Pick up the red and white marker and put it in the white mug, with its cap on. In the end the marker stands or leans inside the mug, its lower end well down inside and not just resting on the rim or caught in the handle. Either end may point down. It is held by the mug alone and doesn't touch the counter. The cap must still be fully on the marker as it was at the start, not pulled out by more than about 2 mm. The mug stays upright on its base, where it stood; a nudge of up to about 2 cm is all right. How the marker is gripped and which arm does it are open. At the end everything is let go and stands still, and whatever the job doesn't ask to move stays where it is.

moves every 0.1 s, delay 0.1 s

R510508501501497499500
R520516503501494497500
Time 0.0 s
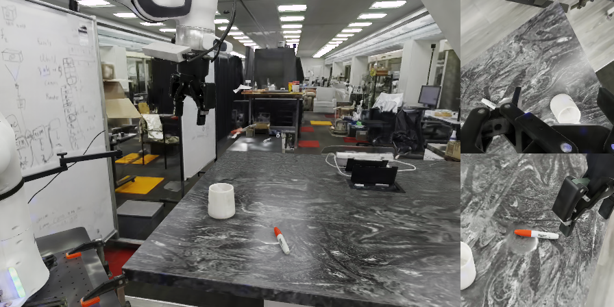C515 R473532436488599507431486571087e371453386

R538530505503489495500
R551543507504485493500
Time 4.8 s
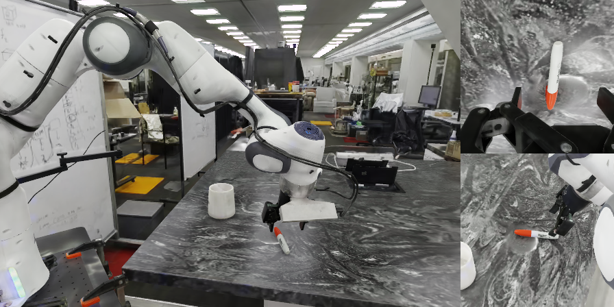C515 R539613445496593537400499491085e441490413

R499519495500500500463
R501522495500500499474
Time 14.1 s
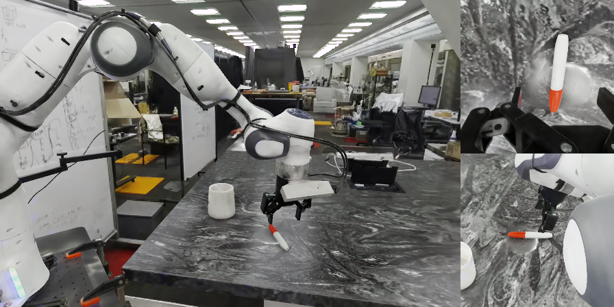C515 R540612454496598520403501476087e440491420

hold
hold
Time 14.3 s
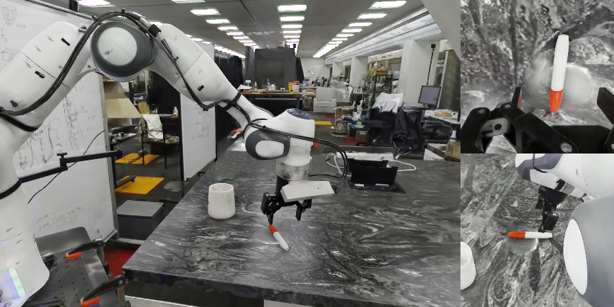C515 R540612454496598520403501476087e440491420

hold
R497510493499501501460
R496519486499501501460
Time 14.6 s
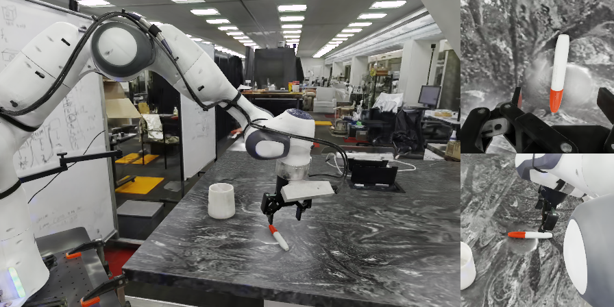C515 R540612454496598520403501476085e440491420

R496520485499501501463
R497523487499501500474
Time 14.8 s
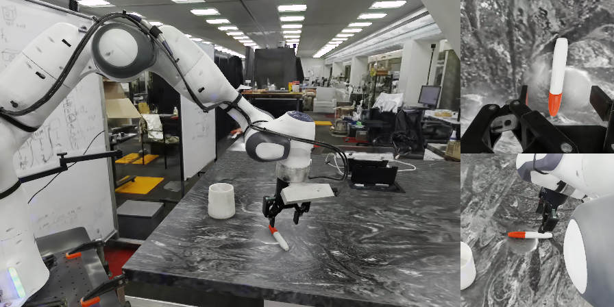C515 R539615452495598519403499477064e441492420

R498522491499501500484
R500520495500501499494
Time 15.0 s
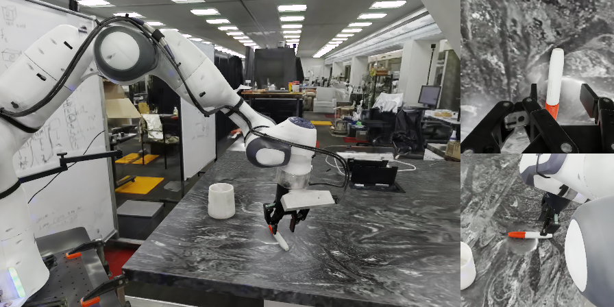C515 R538619450493598519403498477048e442493420

R502518498
R503515498
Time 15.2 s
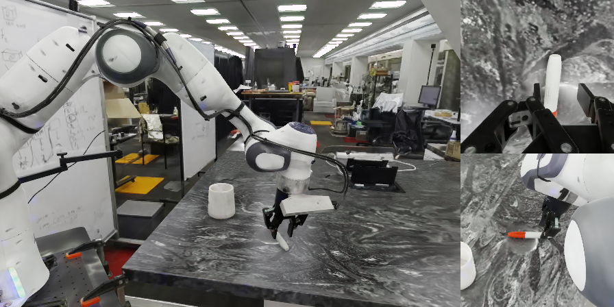C515 R537621450492598519403497477048e442495420

R504513498499500497500
R505511498499500497500
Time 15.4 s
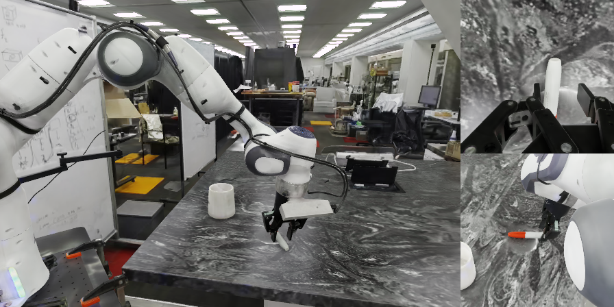C515 R537624449492598519403497477048e443496420

R505510499499501497500
R505510498
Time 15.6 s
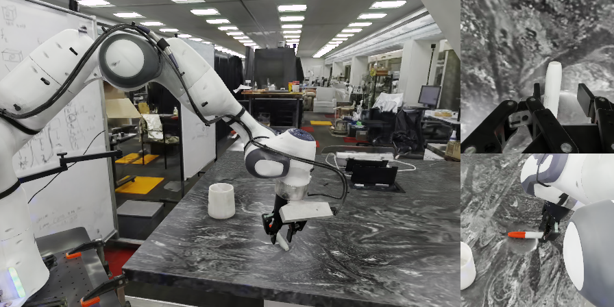C515 R537625449492598519403497477048e443496420

R505509498
R505506499
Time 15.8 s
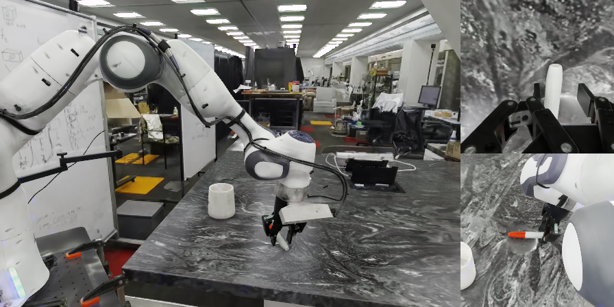C515 R537626449493598519403497477048e444497420

R505504499
R505502500
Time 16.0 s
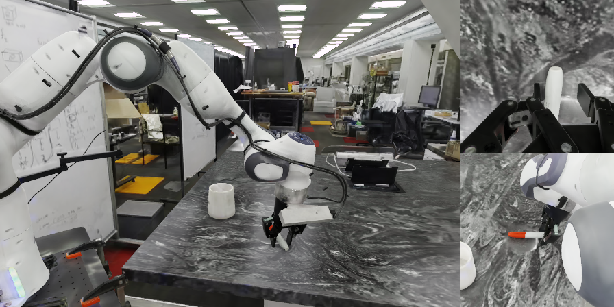C515 R537627449493598519403497477048e444497420

R505501500
R505501500
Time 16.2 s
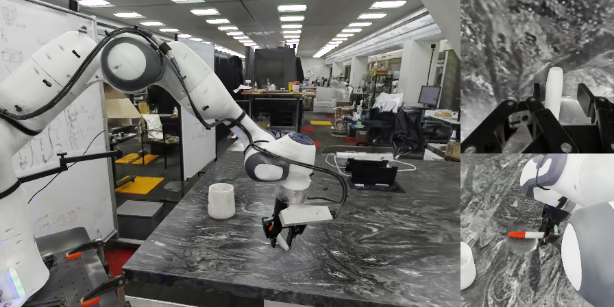C515 R537627449493598519403497477048e444498420

R505501499
R503501499
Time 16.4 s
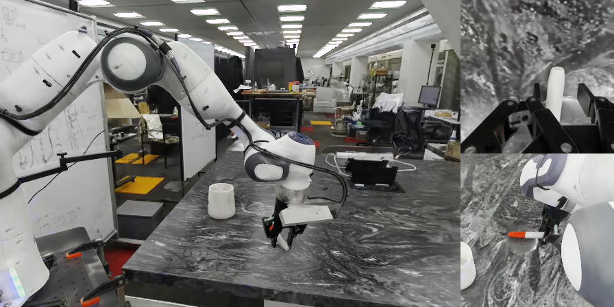C515 R538627449494598519403498477048e444498420

hold
hold
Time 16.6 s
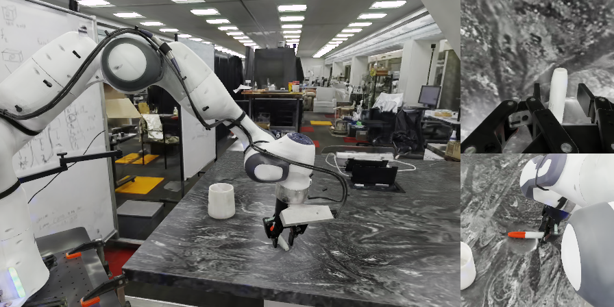C515 R539627449495598519403499478048e444498420

hold
hold
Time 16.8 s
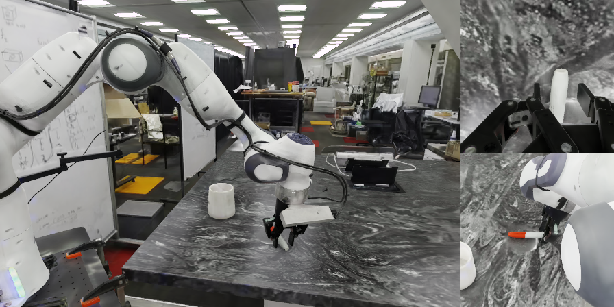C515 R539627449495598519403499478048e444498420

R498500500500500500460
R498500500500500500460
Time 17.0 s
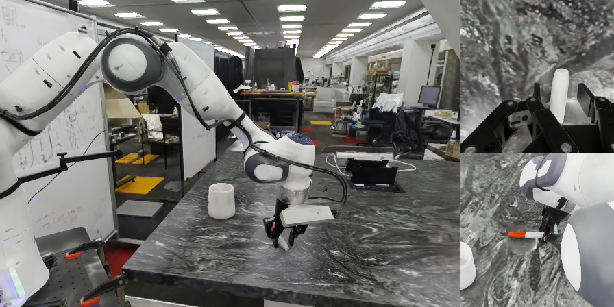C515 R539627449495598519403499478045e444498420

R498500499500500500460
R497500499500500501465
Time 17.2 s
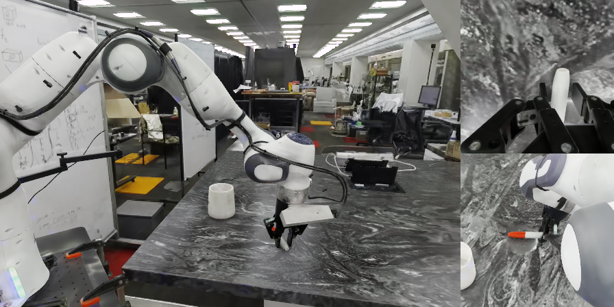C515 R539627449496598519402500478025e444498420

R496501499500500501475
R495501499500500501481
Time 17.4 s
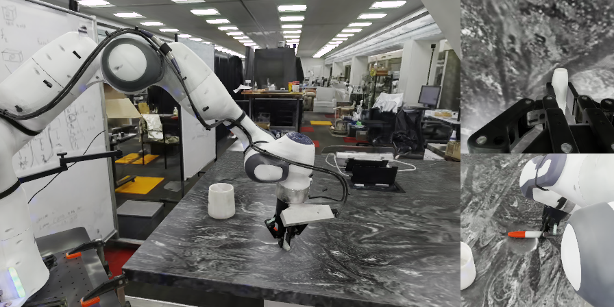C515 R540627449496598519402500478019e444498420

R495501499500500501481
R495501499500500501481
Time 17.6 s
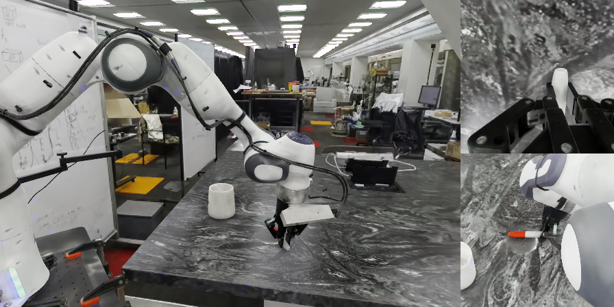C515 R539627449496598519402500478019e444498420

R495501499
R495501499
R495501499
R495501499
R495501499
R495501499
R495501499
R495501499
R496501499
R497501499
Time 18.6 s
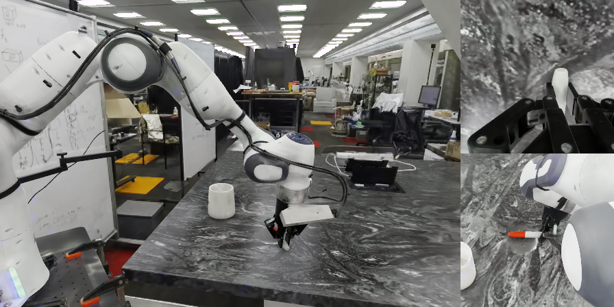C515 R539627449496598519402500478019e444498420

R497501499
R497501499
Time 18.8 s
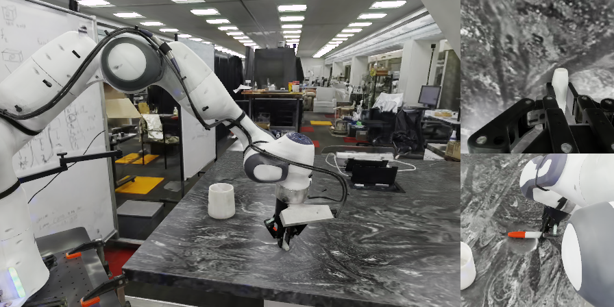C515 R539627449496598519402500478019e444497420

R497501499
R498501499
R498501499
R498501499
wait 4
R499490500
R499479500
R497456502493497499490
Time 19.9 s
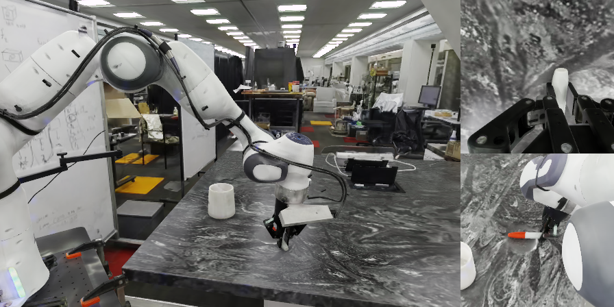C515 R538627449495598519402500478019e443497420

R497433505486495497490
R493416509478494495490
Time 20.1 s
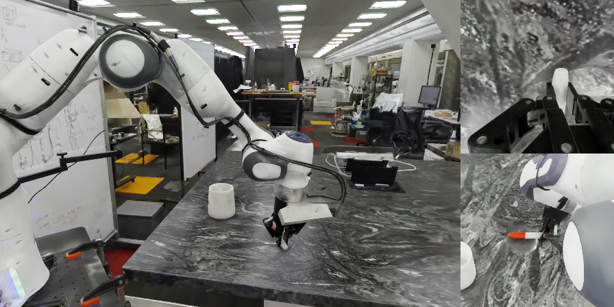C515 R538623448495599515403499475019e441494421

R489408514473494493490
R482411519471494491490
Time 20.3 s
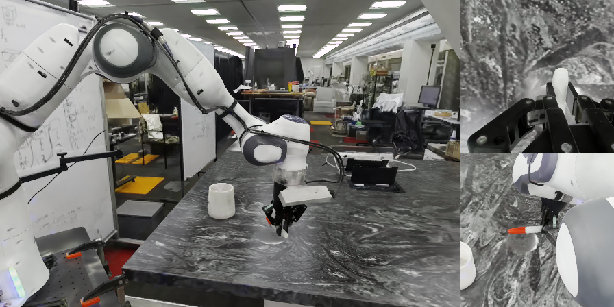C515 R537611451498600504404499471019e436489424

R478417521470494490490
R474425523470495488490
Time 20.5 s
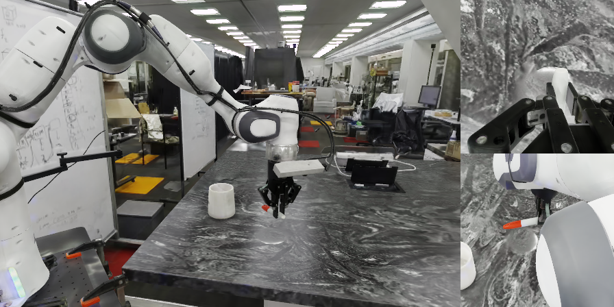C515 R533600455502599489406498466019e429483429

R473430524470495487490
R471435529471496486490
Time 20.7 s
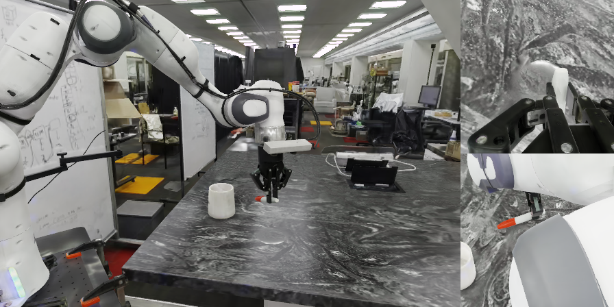C515 R528591459507597475408497462019e423479433

R470438532471496485490
R468444537472495483490
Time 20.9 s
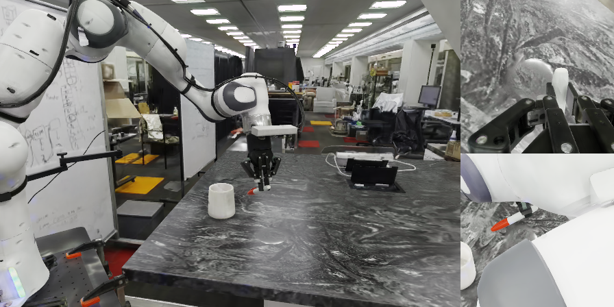C515 R522584465513592462409496458019e416477437

R468448540472495482490
R467453543473495481490
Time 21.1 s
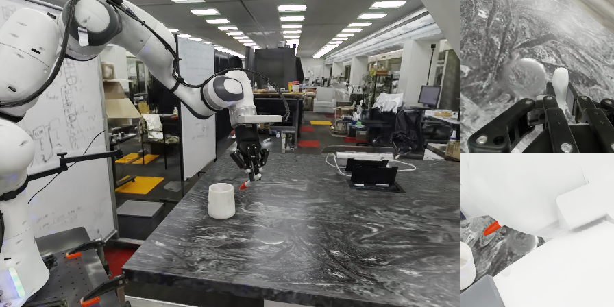C515 R516579471520585451411494454019e411476441

R468457546473495479490
R470463550474494478490
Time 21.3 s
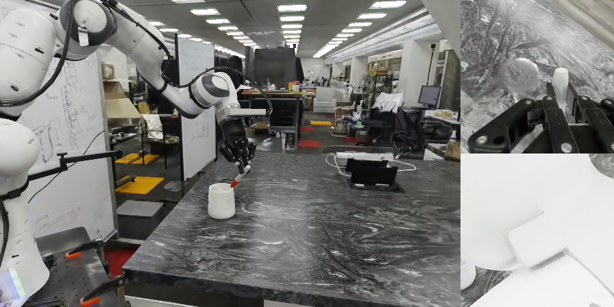C515 R507576477527576441413493451019e405476445

R472469554474494476490
R481476549478495477490
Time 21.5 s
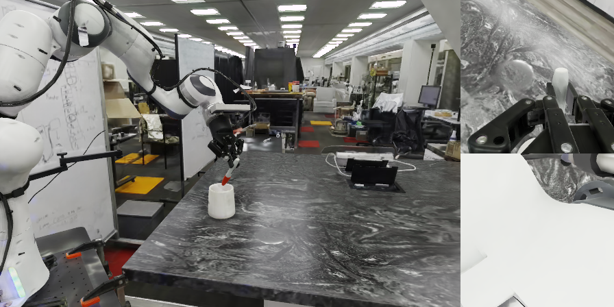C515 R500573483535566434415492448019e401478449

R488480545482496479490
R501481532488499483490
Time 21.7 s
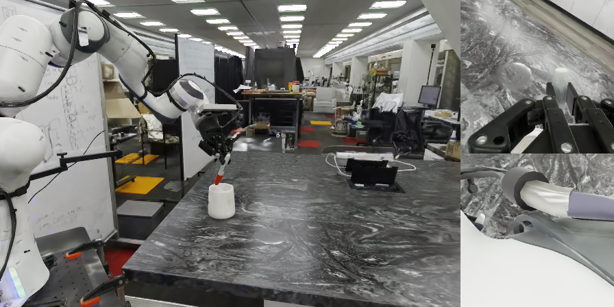C515 R494573489542557429417492445019e397482454

R511479521494501486490
R516477514498502488490
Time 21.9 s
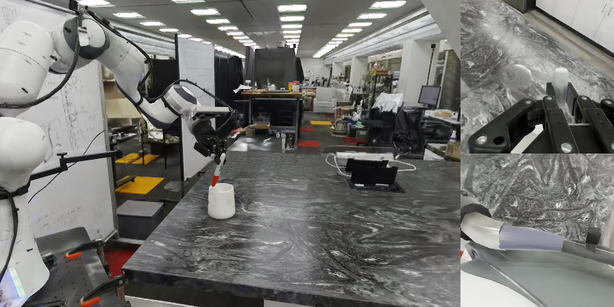C515 R492574491544552427417491444019e396485457

R517475511500502489490
R515475511500502490490
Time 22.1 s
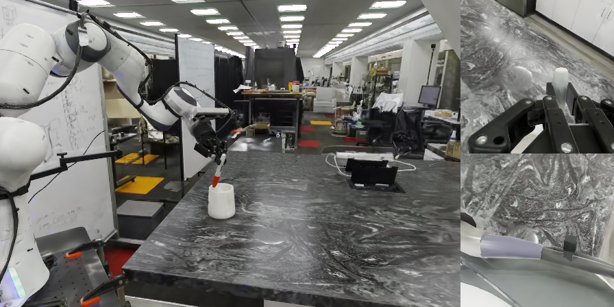C515 R494574491544551426417492445019e396486458

R513476512500501490490
R512477513500501490490
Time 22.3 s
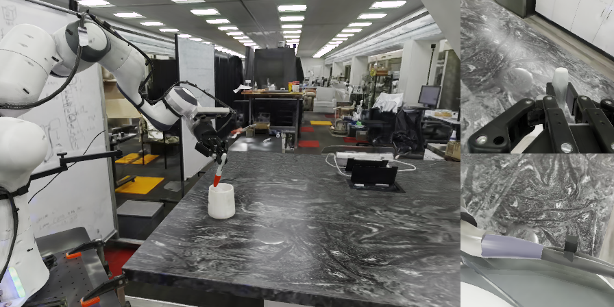C515 R494574491544551426417492445019e396486458

R512478513500501490490
R511478513501501491490
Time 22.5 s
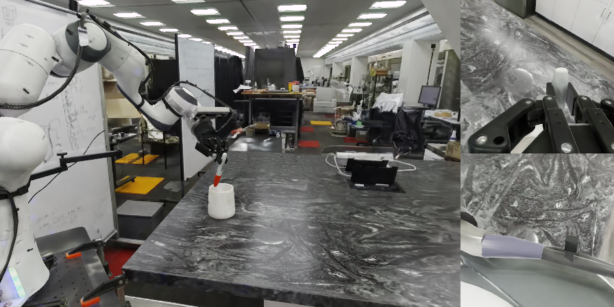C515 R494573491545550426417492445019e396486458

R511478513501501491490
R511478513501501491490
R511478512501501491490
R511479512501501491490
R510481512501501492490
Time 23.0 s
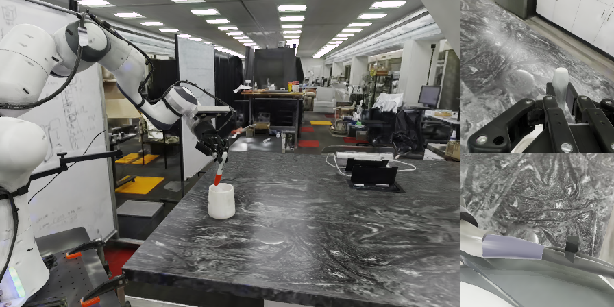C515 R495572492545550426417494445019e396486458

R508484510500501492490
R508485510500501493490
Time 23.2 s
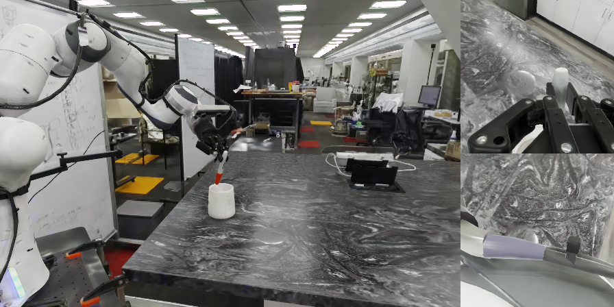C515 R495572492545550426417494445019e396486458

R508485510500501493490
R508485510500501493490
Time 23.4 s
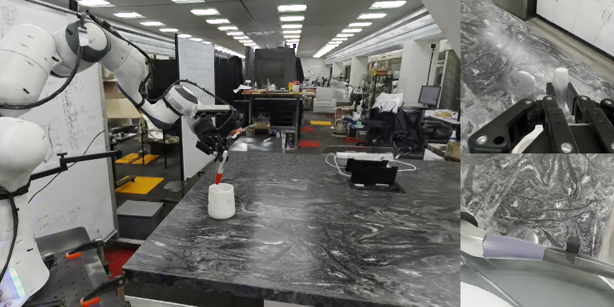C515 R495572492545550426417494445019e396486458

R508485510500501493490
R508486510501501493490
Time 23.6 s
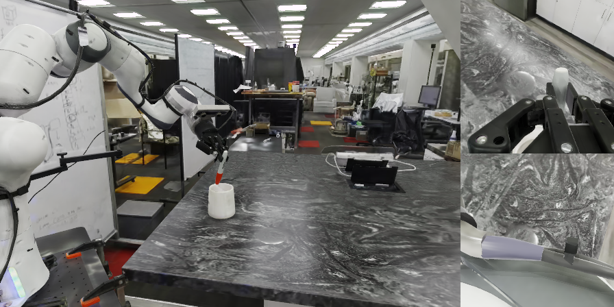C515 R495572492545549426417494445019e396486458

R508486510501501493490
R508486510501501493490
R508486510501501493490
R508486510501501493490
R508486510501501493490
R507495512501501494490
R507504513500500494490
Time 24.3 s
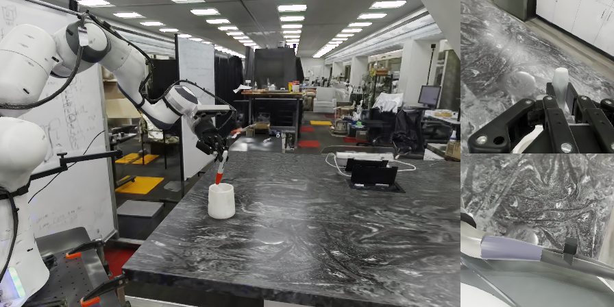C515 R495572492546549426416496445019e396487459

R505520515500500495490
R502533516500500495490
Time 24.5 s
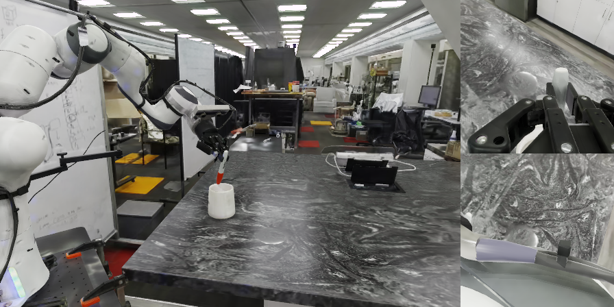C515 R495573493546548426416496445019e396488460

R502529516501500496490
R502532517502500496490
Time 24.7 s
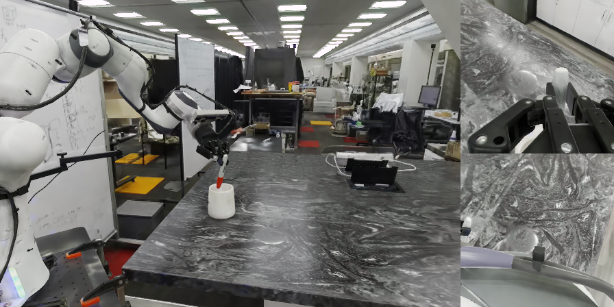C515 R494578493547546425416496446019e396491462

R503531518503500497490
R503529518504500498490
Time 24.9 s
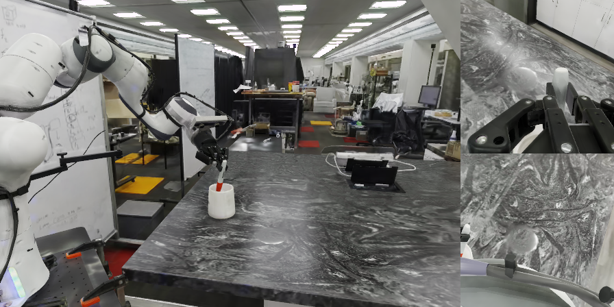C515 R494583494547545424416496446019e397494463

R504522517505500498490
R504519516505500498490
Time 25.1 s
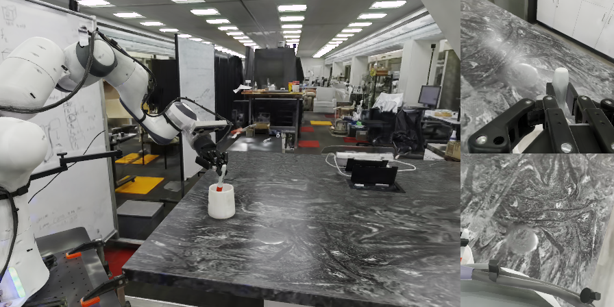C515 R494587494548544424416496445019e397497465

R504517515505500499490
R503516514505501499490
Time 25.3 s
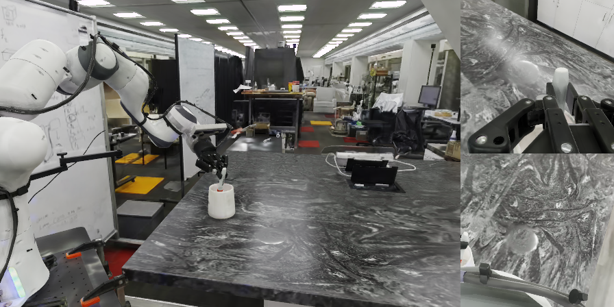C515 R494589495548544424416496445019e397498465

R503515514505501499490
R504514513505500499490
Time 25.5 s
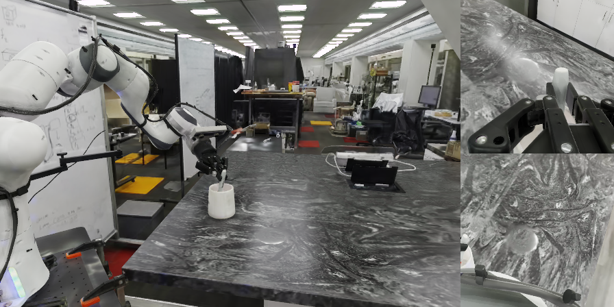C515 R494592495547544424416496446019e398500466

R503513513505500499490
R503513513505500499490
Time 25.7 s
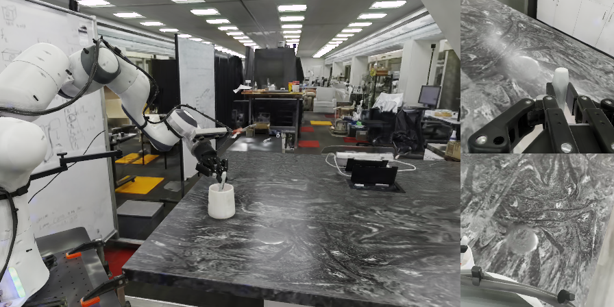C515 R494593495547544424416496445019e398501466

R503512513506500499490
R503510513506500499490
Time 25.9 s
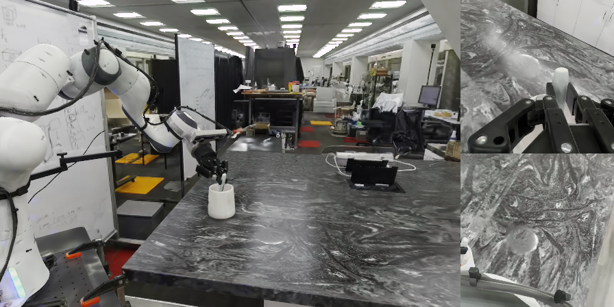C515 R494594495548544424416496445019e398501467

R503507513505501499490
R503504512505501499490
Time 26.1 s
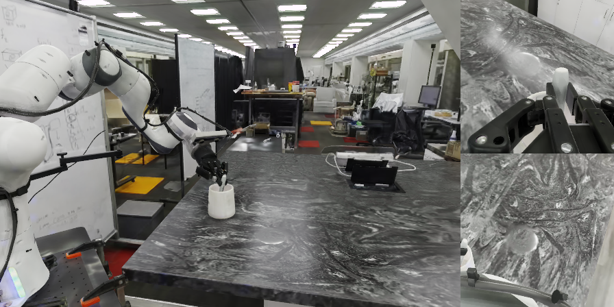C515 R494595496548544424416496445019e398502467

R503503512505501498490
R502502511505501498490
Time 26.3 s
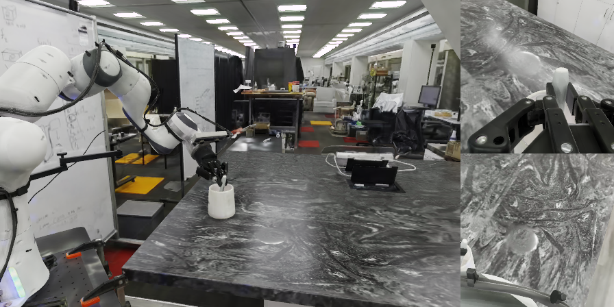C515 R494596496547545424416496445019e398502467

R502502511505500499490
R502502511504500499490
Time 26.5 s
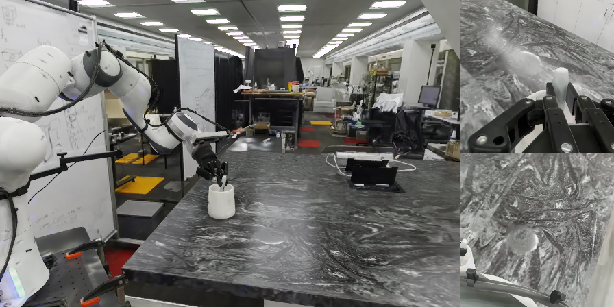C515 R494596496547545424416497446019e398502467

R502502511504500499490
R502502511504500499490
R502501511504500499490
R502501511505500499490
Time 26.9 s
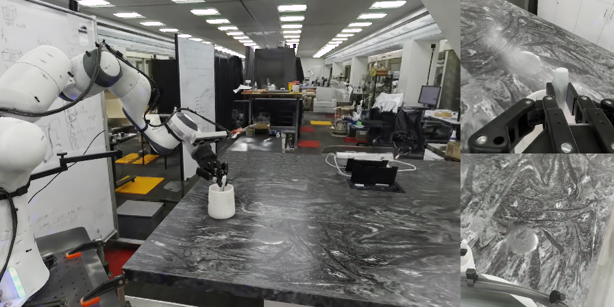C515 R494596496548545424416497445019e398503467

R502501510504500499490
R502502508504501499490
